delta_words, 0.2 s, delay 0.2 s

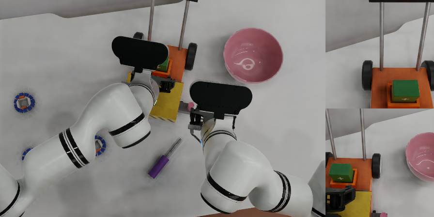R 101 796 201, 4 87 50, 99 1 -10, 46. L -20 829 289, 11 86 49, 98 0 -21, 59. Camera 975, 0 97 25, 100 0 0

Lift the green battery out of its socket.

R right 0 tipaway 0 close 1 L right 2 down 4 away 12
